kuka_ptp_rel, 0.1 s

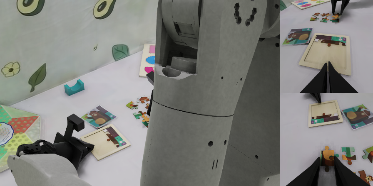R joints 15 -16 17 108 25 -24 66, 366 -12 31, 10 74 -67, 97 -21 -8, 28. L joints -16 25 1 -94 -3 -8 77, 382 206 17, 12 -89 -45, -99 -13 -1, 3. Camera -329 611 823, 61 -51 -61, -64 -77 0

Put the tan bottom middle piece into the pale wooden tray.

R: PTP_REL {A1 -0.96, A2 0.72, A3 1.69, A4 -0.54, A5 1.02, A6 -0.63, A7 -0.17}
R: GRIP(24.1)
L: GRIP(3.7)
